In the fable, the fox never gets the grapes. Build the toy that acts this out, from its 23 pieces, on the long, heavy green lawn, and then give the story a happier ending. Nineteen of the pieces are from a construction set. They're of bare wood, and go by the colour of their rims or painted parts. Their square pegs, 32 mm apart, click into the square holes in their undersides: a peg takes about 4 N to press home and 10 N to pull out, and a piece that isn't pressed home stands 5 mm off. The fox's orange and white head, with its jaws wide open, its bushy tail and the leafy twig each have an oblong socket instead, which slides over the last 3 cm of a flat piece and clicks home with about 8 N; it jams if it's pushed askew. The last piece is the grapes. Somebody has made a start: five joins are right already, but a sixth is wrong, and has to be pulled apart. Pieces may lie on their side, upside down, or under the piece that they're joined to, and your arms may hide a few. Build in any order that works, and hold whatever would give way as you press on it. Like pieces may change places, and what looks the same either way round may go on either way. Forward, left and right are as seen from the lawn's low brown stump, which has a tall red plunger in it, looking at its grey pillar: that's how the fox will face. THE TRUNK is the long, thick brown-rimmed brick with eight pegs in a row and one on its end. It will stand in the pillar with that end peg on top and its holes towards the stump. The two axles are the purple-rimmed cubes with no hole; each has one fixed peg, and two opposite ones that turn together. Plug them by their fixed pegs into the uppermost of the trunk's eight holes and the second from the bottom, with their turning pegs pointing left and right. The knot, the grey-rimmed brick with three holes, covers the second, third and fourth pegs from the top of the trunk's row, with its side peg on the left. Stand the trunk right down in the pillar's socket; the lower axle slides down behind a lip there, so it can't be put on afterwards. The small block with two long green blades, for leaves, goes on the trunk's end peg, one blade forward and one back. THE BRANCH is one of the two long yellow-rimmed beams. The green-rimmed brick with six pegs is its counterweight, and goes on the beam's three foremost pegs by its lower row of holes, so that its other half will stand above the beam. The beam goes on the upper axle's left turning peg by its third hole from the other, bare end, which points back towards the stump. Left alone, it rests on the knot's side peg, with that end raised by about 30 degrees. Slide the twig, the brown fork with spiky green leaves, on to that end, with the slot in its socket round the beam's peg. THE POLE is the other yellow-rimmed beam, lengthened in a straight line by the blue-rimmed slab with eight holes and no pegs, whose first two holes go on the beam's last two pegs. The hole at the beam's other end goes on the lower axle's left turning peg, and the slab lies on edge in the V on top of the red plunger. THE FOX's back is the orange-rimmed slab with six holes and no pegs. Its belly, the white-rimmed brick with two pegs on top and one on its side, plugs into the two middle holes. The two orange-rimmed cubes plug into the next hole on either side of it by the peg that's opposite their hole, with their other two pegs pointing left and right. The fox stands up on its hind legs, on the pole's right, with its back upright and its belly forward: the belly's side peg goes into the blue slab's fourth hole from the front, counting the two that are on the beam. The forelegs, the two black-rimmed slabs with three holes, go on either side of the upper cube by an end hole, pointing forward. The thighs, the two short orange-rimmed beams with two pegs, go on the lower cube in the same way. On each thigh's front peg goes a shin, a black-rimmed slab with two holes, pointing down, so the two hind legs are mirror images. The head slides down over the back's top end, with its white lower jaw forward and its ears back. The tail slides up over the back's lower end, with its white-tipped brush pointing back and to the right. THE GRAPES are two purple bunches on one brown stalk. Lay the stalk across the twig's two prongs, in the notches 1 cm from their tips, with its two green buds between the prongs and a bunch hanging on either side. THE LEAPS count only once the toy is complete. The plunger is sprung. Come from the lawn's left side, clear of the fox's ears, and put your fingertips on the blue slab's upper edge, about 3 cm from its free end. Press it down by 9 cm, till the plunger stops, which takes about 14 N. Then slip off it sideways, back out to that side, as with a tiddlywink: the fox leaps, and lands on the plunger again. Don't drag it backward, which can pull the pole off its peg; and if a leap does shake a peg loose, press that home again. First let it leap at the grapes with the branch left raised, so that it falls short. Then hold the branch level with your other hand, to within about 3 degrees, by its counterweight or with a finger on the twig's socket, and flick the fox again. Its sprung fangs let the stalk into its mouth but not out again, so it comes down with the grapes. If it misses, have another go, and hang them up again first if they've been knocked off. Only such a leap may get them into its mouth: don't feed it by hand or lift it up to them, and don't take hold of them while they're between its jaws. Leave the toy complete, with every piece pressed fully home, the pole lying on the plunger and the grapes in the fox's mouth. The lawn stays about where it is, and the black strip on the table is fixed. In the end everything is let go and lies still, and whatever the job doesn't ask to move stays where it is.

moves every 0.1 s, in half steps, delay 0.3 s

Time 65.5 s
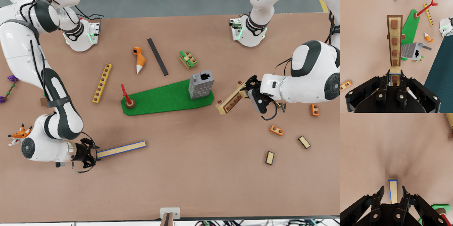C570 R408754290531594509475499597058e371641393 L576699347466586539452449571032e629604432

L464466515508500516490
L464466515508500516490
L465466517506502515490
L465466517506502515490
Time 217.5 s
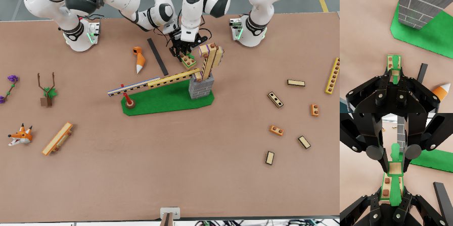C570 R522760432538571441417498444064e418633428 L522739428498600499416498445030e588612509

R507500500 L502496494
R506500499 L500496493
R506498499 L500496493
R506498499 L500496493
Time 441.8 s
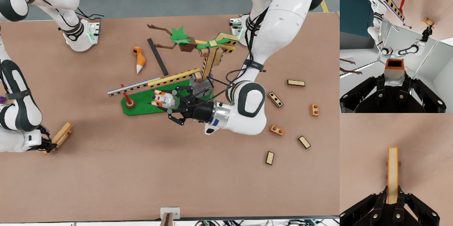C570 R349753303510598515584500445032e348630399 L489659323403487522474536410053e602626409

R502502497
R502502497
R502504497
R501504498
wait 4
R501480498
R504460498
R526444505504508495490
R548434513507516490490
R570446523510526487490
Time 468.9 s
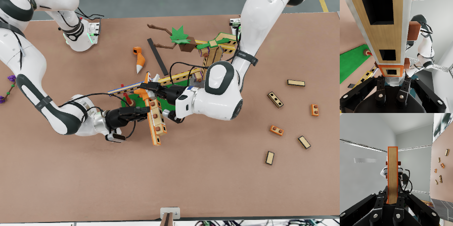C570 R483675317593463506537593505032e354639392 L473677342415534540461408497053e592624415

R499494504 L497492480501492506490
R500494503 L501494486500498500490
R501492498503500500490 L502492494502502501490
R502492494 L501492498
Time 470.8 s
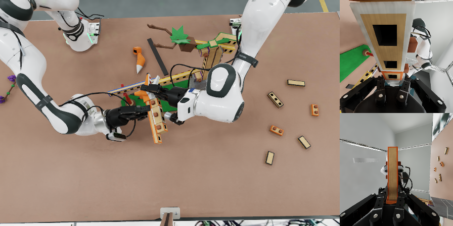C570 R483675319593463508536593507032e354639393 L473677340414532539463407494053e592625415

R500500490
R502500491
R502500491
R502498494
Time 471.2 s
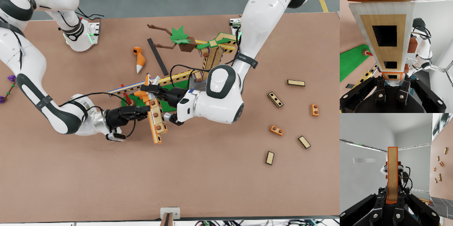C570 R483676318593463507536593507032e354639393 L473677340414532539463407494053e592626414

R500498503 L500498500504500501490
R498498513 L501496496508498503490
R498500516 L500498490504492501490
R497500520498498499490 L498500483500488497490
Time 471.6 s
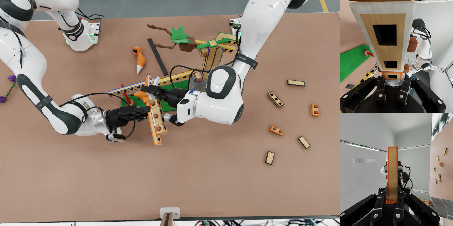C570 R483676318593463507536593507032e355639392 L473677339414532539463407494053e592626414

R498498523 L500504480494488495490
R497498528 L501506476488488493490
R498498533496496499490 L506506472486494495490
R500498537496494499490 L510504470488498496490
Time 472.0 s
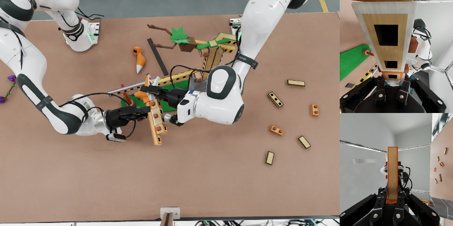C570 R483676318593463506536593507032e355639392 L473677339414532539462408492053e592626414

R500498540496494499490 L512500471493500500490
R500498540496494499490 L512498471499500504490
R500500537496494499490 L510496470501496508490
R500502537496494499490 L506496469504490511490
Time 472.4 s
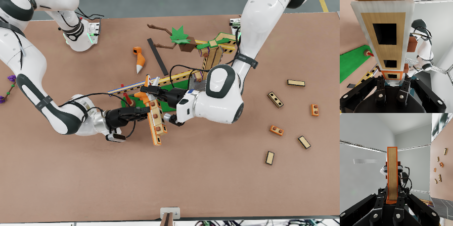C570 R483676317593463506536593507032e355639392 L473677339414534539461408494053e591626414

R501500538496494499490 L504498468500484510490
R501500538496494499490 L501498468497478510490
R501500538496494499490 L504500468491482508490
R503498540496494499490 L506504469485484506490
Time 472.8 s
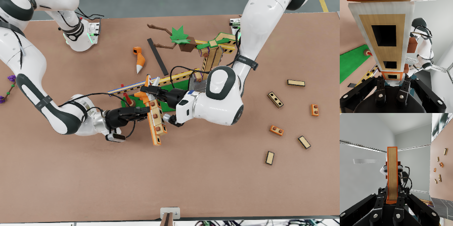C570 R483676317593463506536593507032e355639393 L473677339415534540461408495053e591627413

R503496542496492499490 L509502472488492503490
R505496541496494499490 L513500472490496500490
R503496540496494499490 L512498471494494501490
R503496540496494499490 L509496472497490500490
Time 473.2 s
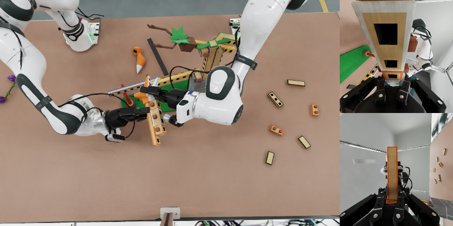C570 R482676317593464506536593507032e355639393 L473678339414533539462408495053e591627413

R503496532496494499490 L507496478499492502490
R502496527497496498490 L506496482499492502490
R503496522498498499490 L506496489500494503490
R502496517 L504496495500496503490
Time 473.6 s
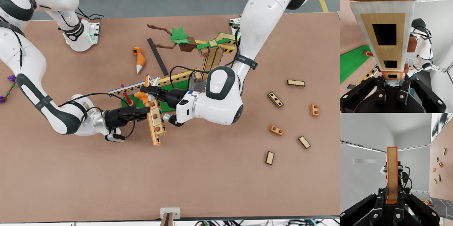C570 R482676318593464506536593507032e355639393 L473678339414533540462408495053e591627413

R502496511498500499490 L504496501502498501490
R502496507 L502496507
R502496507 L504496505
R502496507 L504496505
R502496507 L504496505
R502496507 L504496505
R502496507 L504496505
R502496507 L502496504
R501496506 L502496504
R501498506 L500498503
R499498504
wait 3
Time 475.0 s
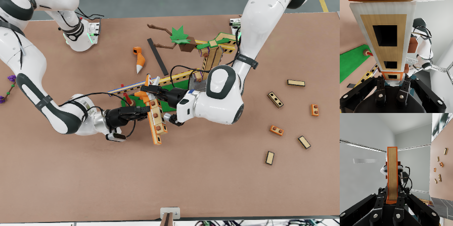C570 R483676318593463507536593507032e355639393 L474677340414533540462408495053e592626414

L500500500500498503515
L498500499500498503515
L500500497500498503515
R495500496 L500500497499498502508
R493500490
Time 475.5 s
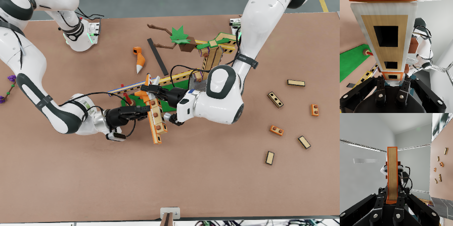C570 R483676319593463507536593507032e354639393 L474677340414533540462408494056e592626414

R490500487
R491500488
R494500491
R496500492
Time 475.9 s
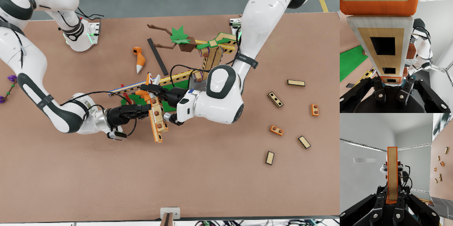C570 R484676320593463507537593506032e354638393 L473677340414532540462408494067e592626414

R496500492
R496500492
R498500493 L512494494
R499500494 L524488488
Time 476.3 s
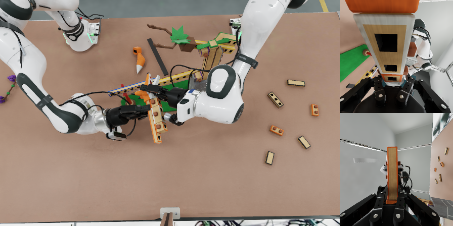C570 R483676319593463507537593506032e354638393 L473677340414533539462408494067e592626414

L546480479
L562474474
L554480485
L554482488
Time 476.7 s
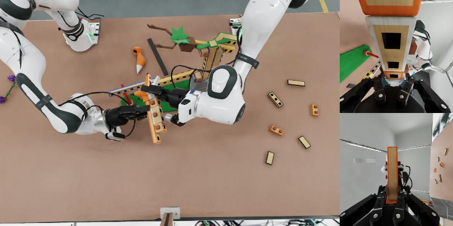C570 R483676319593463506536593506032e354638393 L475677338414533538462408494067e593625414

L548486493500506500500
L544490495500506500500
L541492495500506497500
L534496498500506497500
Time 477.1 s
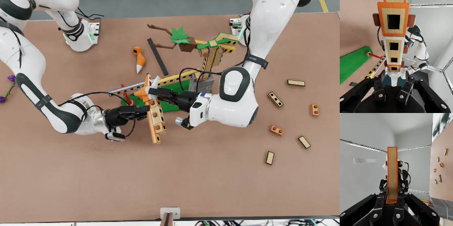C570 R482675318593463506537593506032e354638393 L482673334412531537464407493067e596624413

L530496500500508497500
L526498502500508497500
L524498501498508496500
L526498499498506496500
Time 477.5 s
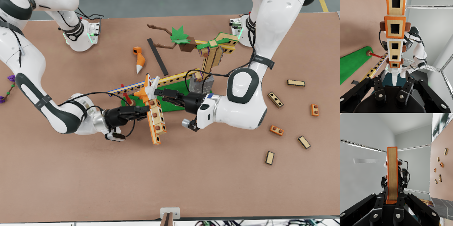C570 R482675318593463506536593506032e354638393 L487671332412531537464407492067e598624413

L527496498498506496500
L527498498498506496500
L522500501498508496500
L518502503498508496500
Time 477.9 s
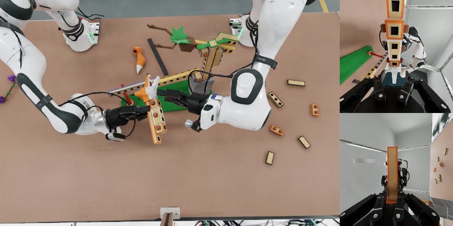C570 R483676318593463506536593506032e354638393 L489670331412530537465407492067e599623413

L512504504498508496500
L509506504498508496500
L509506504498508496500
L509506504498508496500
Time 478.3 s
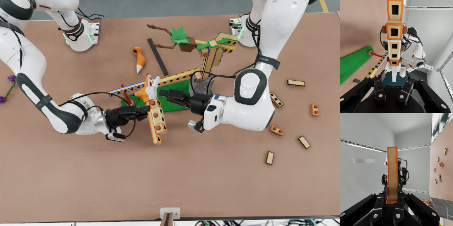C570 R483676318593463506536593506032e354638393 L491669330412530537465407492067e600623413

L509506504498508496500
L509506504498506496500
L507506500498506496500
L504508498496504495500
L501508498496504495500
L500508500496504495500
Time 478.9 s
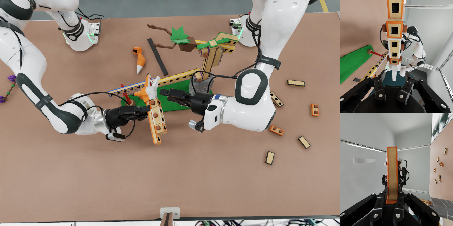C570 R483676318593463506536593506032e354638393 L492669331412530538465407492067e600623413

L500508500498504496500
L500508500
L500508500
L500508500
L500508500
L498508499
L498508499
L498508499
L498506496
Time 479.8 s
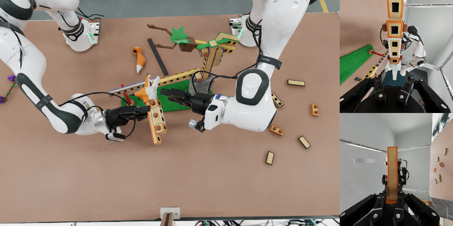C570 R483676318593463506536593506032e354638393 L493669331413530539464407493067e600623413

L497506498
L497508498
L497508498
L497508498
L487512500
L479514504498502496500
L466518509498504496500
L456522512499504494500
L445526514
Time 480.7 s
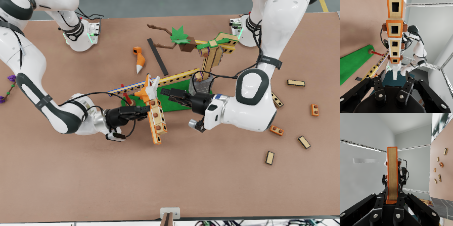C570 R483676318593464506536593506032e354638393 L493669332414531539464407493067e600623413

L439528515
L452524504
L455520504
L459516502
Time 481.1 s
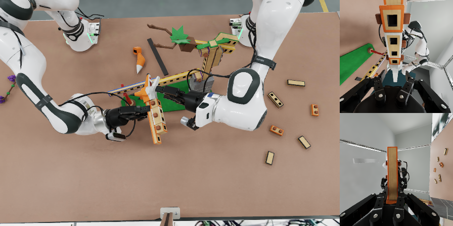C570 R483676318593464506536593506032e354638393 L487672336415532542462407495067e597624413

L462512501
L463512500
L466510499
L468508499502494501500
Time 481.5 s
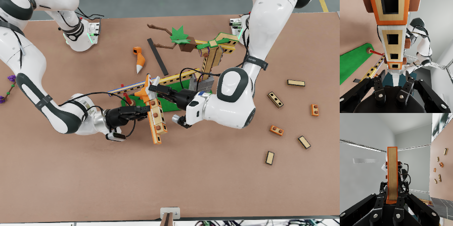C570 R483676318593464506536593506032e354638393 L481675338416533543461408496067e594625413

L470506497502494501500
L471506496502494501500
L471506496502494501500
L474504495502494501500
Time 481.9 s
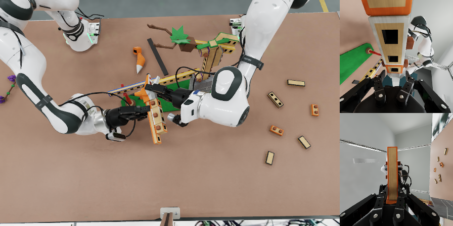C570 R483676318593463507536593506032e354639393 L478676340416534543461408496067e593626413

L478502493502494501500
L482500491502494501500
L484498491503494502500
L486498489503494502500
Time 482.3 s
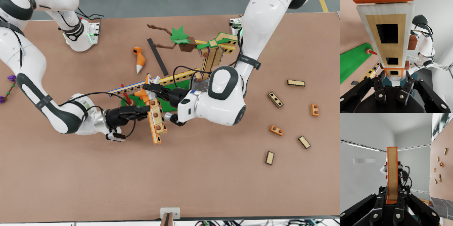C570 R483676318593463507536593506032e354639393 L476677341416534543460408497067e592626413

L487498490503494502500
L489496492503494502500
L490496493503494502500
L490496493
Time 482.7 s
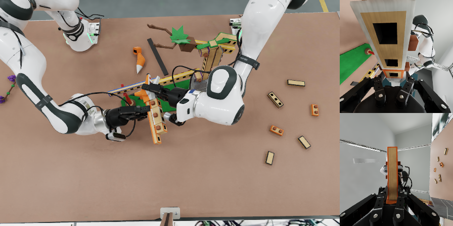C570 R483676318593463507536593506032e354639393 L475678341416535542460408497067e592626413

L490496493
L492496494
L492496494
L492496494
L492496494
L492496494
L491494496
L494494498
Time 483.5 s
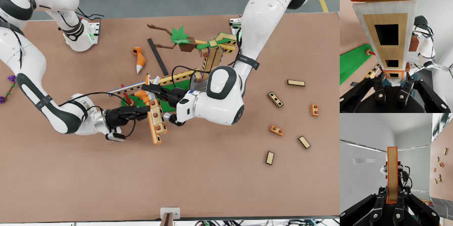C570 R483676318593463507536593506032e354639393 L475678340416535542460408497067e592626413

L497494498
L500494497
L500494497
L500494497
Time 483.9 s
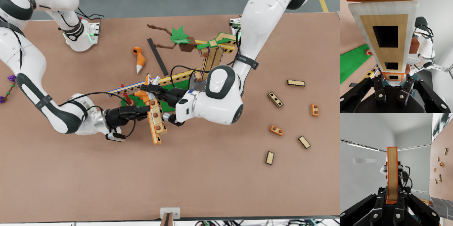C570 R483675318593463507536593506032e354639393 L474678340416535541460408496067e591627413

L500494497
L500496497
hold
hold
hold
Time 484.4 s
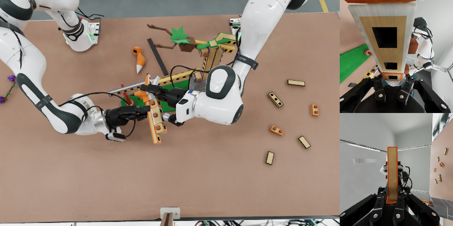C570 R483676318593463507536593506032e354639393 L474677340415534541461408495067e592627413

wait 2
L500500500500500500460
L502500501500500500460
L502500501500500500460
L502500501500500500460
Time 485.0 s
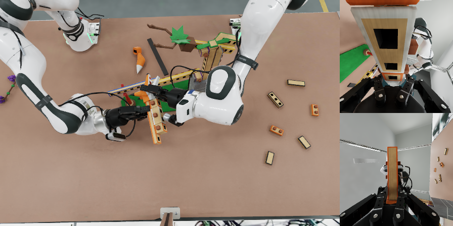C570 R483676318593463507536593506032e354639393 L474677340415533541461408494066e592627413

L502500501500500500460
L502500501500502500460
hold
hold
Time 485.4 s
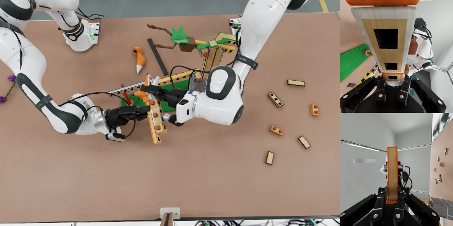C570 R483676318593463507536593506032e354639393 L474677340415533541461408494053e592627413

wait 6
R500500497 L499500504
R500500493 L498500509
R504500485 L496500515
R506500479 L496500522
R506500472 L493502530
R507500463 L493502537
R509500454 L491502543
R511500448 L489502552
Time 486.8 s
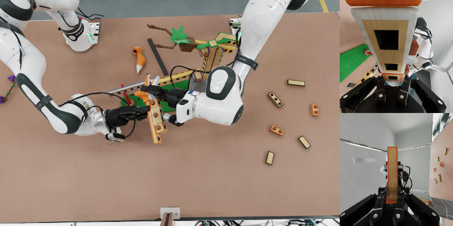C570 R483675318593463508536593506032e354639392 L474677340415533541462408494053e592627413

R512500447503506500490 L489502559
R513498442504506501490 L488500566
R512498444504508501490 L487500570
R513498450504506501490 L490500560
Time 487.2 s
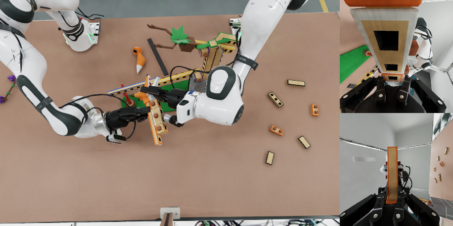C570 R483676318593463509536593506032e355641392 L474677339414533539461408494053e592627413

R516500465 L501502543
R519506474 L507500528
R521508478 L507498520494496501490
R520510483 L507498518494496501490
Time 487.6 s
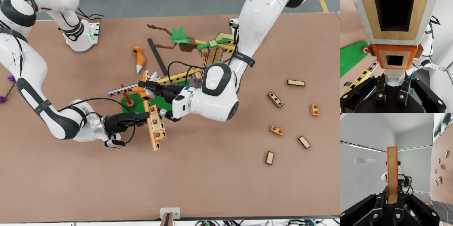C570 R483674311592462507538593506032e356644390 L471678345415532543461408493053e591625415

R518510486 L506498515494496501490
R516510489 L506498512494496501490
R514510491 L504498511494496501490
R514510491 L504498511494496501490
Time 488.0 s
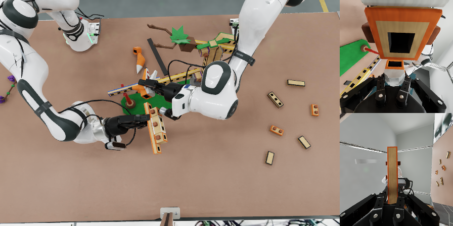C570 R483674309592461507538592506032e357645390 L471678347416532543461408493053e592624416

R513506492 L504498511494496501490
R511502496 L504498511494496501490
R506500495 L504498511494496501490
R504500495 L504498511494496501490
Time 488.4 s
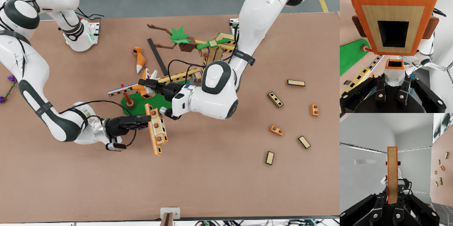C570 R484675309592462507537593506032e357646389 L471678347416532543461408493053e592624416

R502502494 L504500511496496499490
R502502497 L504506511
R502500497 L504510508
R502500497 L505512504
